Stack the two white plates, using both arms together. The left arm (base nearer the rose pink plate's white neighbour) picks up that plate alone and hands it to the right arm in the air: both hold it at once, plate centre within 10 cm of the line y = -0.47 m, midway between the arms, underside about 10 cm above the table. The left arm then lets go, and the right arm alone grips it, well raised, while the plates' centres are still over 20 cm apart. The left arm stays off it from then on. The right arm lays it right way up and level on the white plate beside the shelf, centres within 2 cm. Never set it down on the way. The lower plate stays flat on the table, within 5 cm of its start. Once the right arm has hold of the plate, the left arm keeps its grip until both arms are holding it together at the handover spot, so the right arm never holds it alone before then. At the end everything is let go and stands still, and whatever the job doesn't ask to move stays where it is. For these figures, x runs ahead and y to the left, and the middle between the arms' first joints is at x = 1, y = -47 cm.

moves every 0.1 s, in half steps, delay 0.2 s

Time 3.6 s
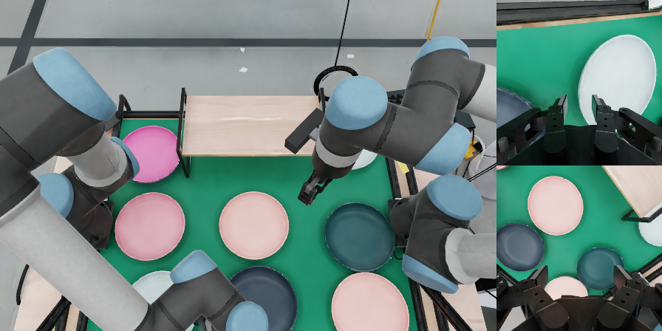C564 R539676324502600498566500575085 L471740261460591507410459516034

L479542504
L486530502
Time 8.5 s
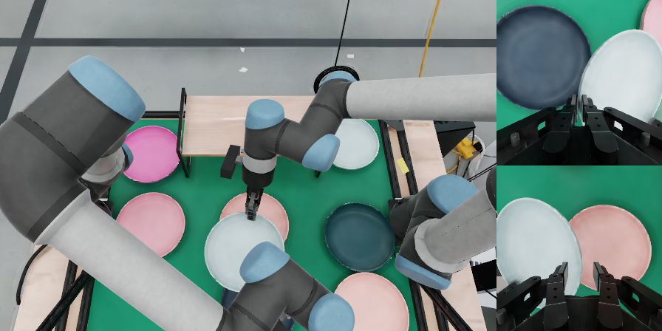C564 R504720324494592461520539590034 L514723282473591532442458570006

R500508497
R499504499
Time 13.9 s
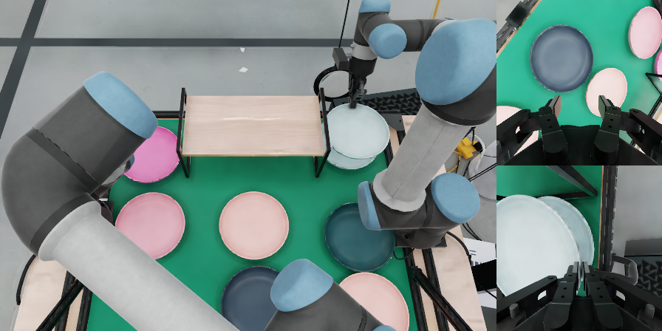C564 R582734416500592461499539592006 L524698269472591532442458570051

R494508500
R497504500
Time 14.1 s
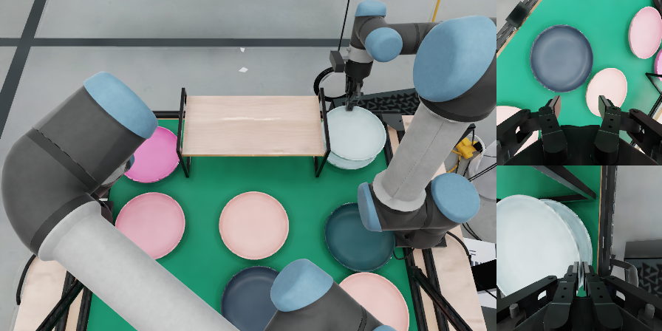C564 R580736416500592461499539592006 L524698269473591532442458570051

hold
hold
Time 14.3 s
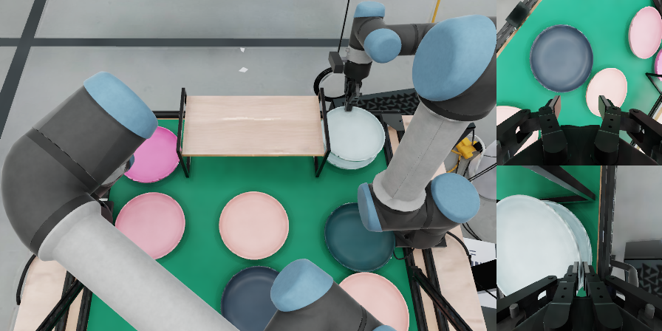C564 R580736416500592461499539592006 L524698269473591532442458570051

hold
hold
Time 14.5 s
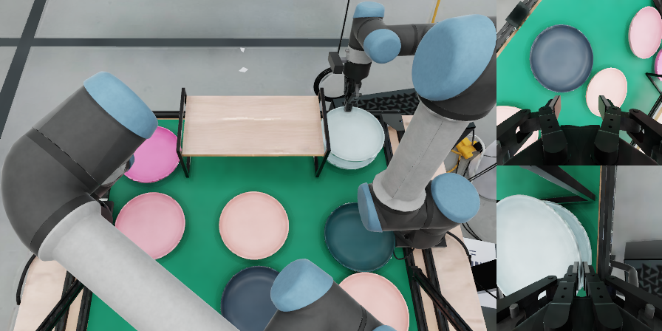C564 R580737416500592461499539592006 L524698269473591532442458570051

R500512500503500500494
R500524500507500499494
R500534500507500499494
R500540500507500499494
R500536500
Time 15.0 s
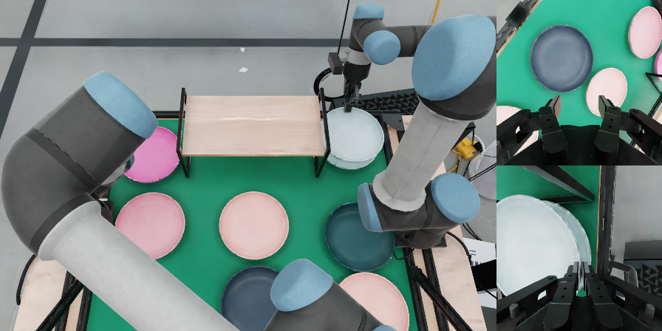C564 R580738416500593462499538593006 L524698269473591532442458570051

R500532500
R501522499
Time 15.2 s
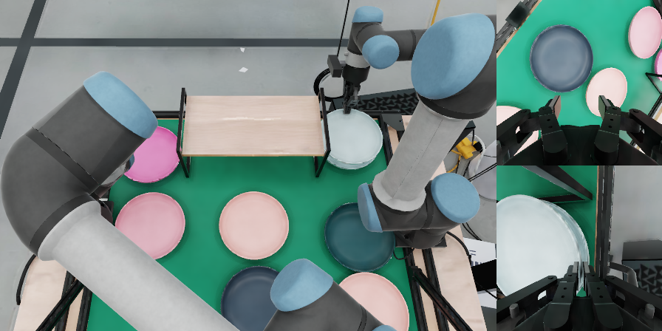C564 R580740416500593464499536593006 L524698269473591532442458570051

R501514499
R501508499
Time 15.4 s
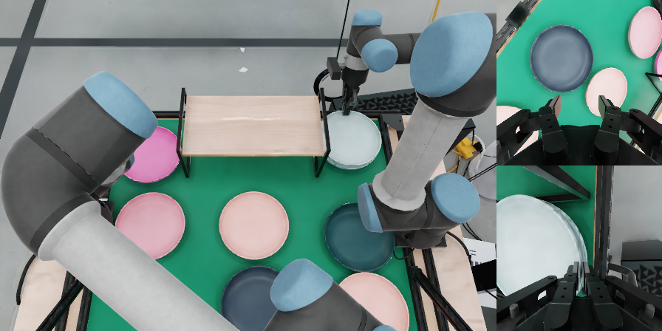C564 R579742416500594465499535594006 L524698269473591532442458570051

R500504500
hold
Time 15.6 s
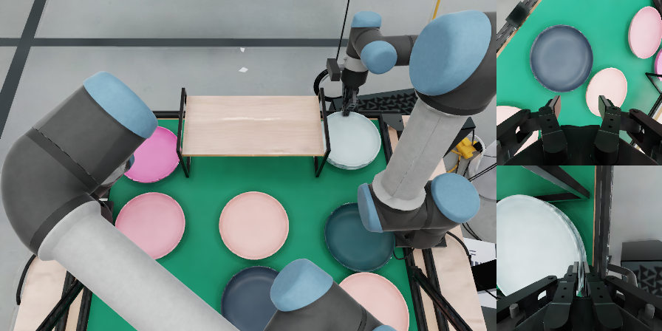C564 R579743416500594465499535594006 L524698269473591532442458570051

R501500501499500499522
R501500501499500499522
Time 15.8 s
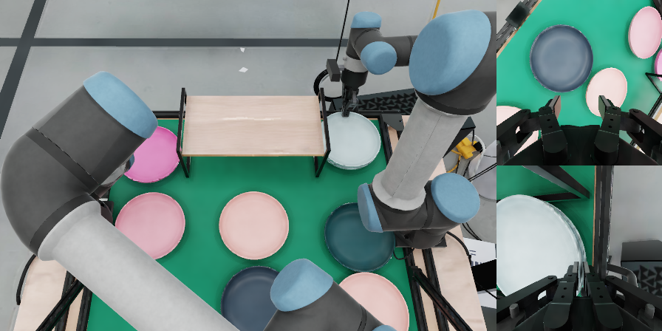C564 R579744416500594465499535594006 L524698269473591532442458570051

R501488504499500499522
R501476510500500500522
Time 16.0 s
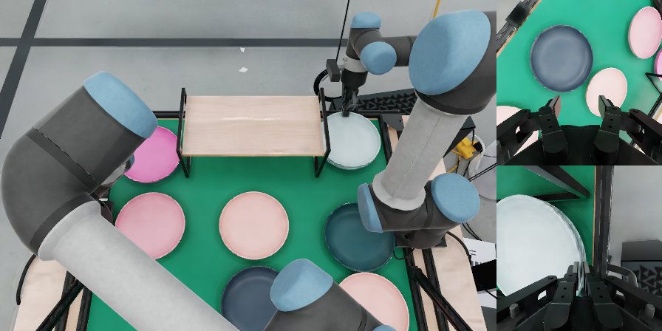C564 R580744416500594465499535594006 L524698269473591532442458570051

R502448520500500500514
R503422530
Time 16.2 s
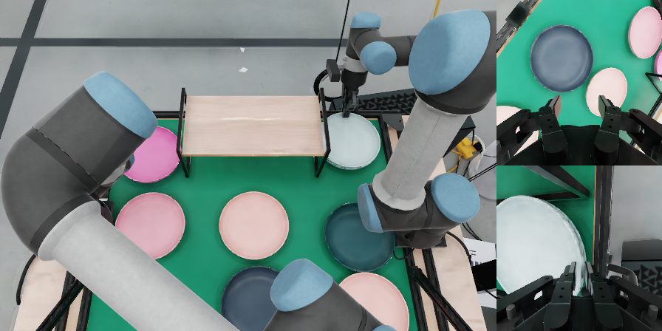C564 R580744416501593464500536593020 L524698269473591532442458570051

R510396534
R520378536
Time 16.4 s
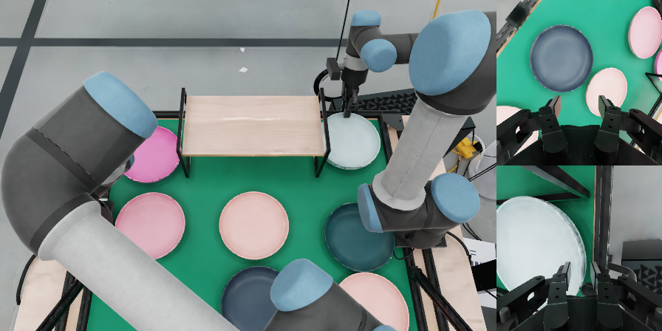C564 R580742416501593464500536593027 L524698269473591532442458570051

R525382532
R525390526
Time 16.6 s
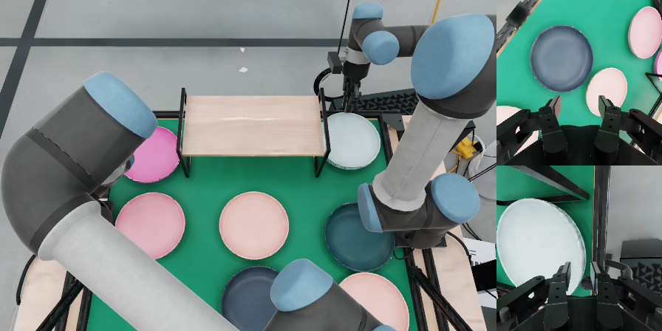C564 R580736418501593464500536593027 L524698269473591532442458570051

R518420519
R512446513
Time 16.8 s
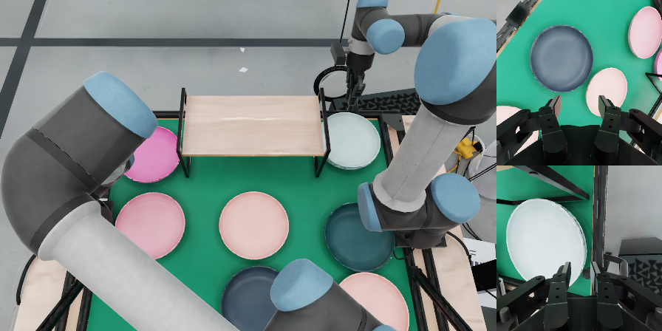C564 R581729420501593464500536593027 L524698269473591532442458570051

R508468509
R506480506
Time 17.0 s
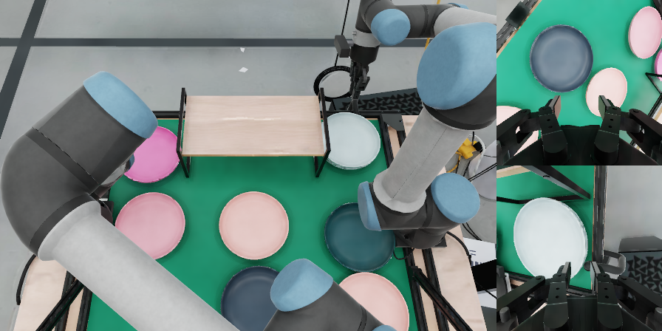C564 R583724421501593464500536593027 L524698269473591532442458570051

R504488504
R501492504
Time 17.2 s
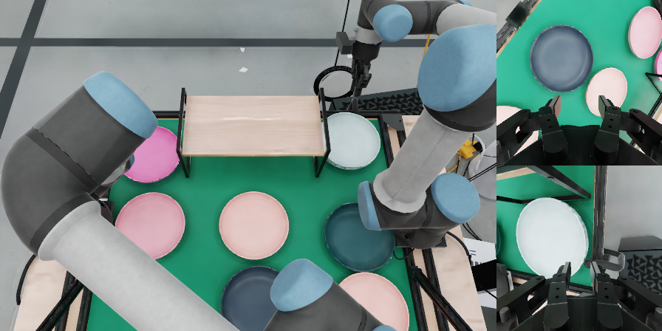C564 R583722422501593464500536593027 L524698269473591532442458570051

R500496503
hold
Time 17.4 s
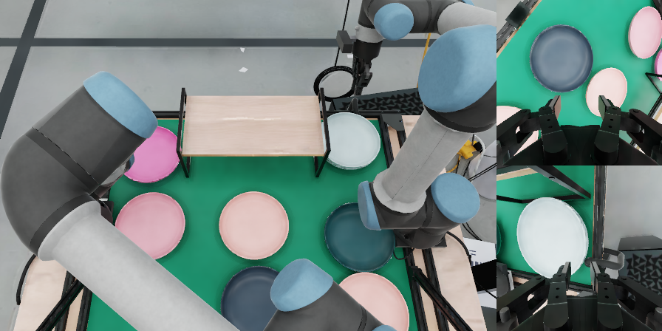C564 R583721422501593464500536593027 L524698269473591532442458570051

hold
hold
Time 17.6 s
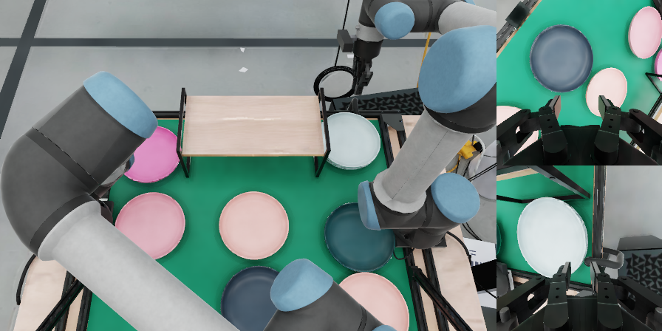C564 R583721422501593464500536593027 L524698269473591532442458570051

hold
hold
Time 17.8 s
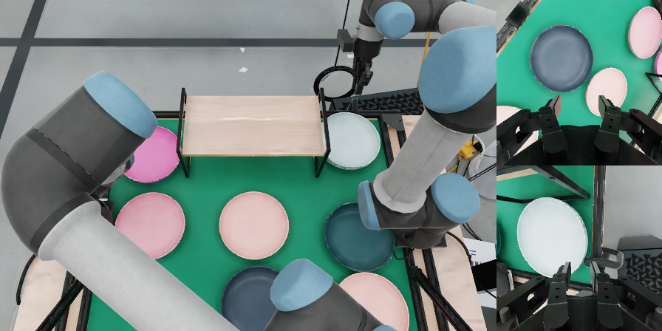C564 R583721422501593464500536593027 L524698269473591532442458570051

hold
hold
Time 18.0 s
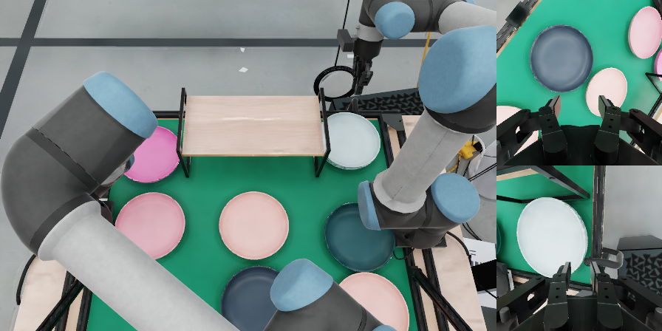C564 R583721422501593464500536593027 L524698269473591532442458570051

hold
hold
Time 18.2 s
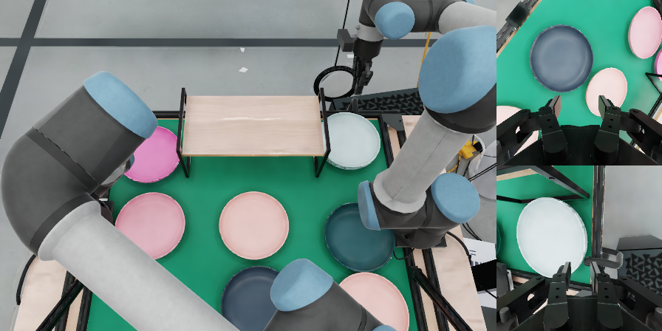C564 R583721422501594465500535594027 L524698269473591532442458570051

hold
hold
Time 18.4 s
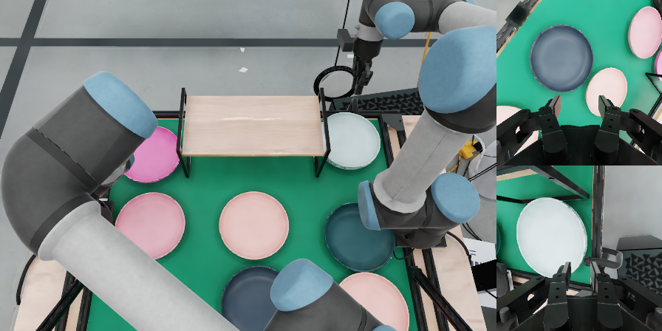C564 R583721422501594465500535594027 L524698269473591532442458570051

hold
hold
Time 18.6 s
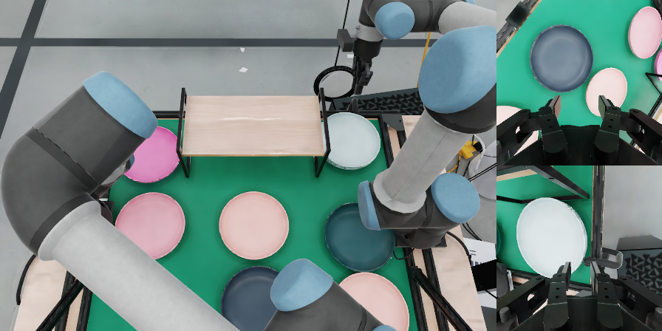C564 R583721422501594465500535594027 L524698269473591532442458570051

hold
hold
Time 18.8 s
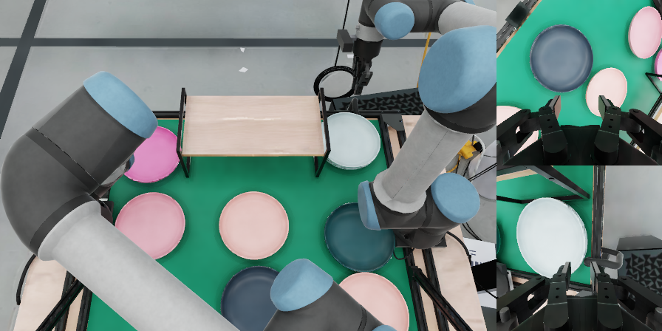C564 R583721422501593464500536593027 L524698269473591532442458570051

done
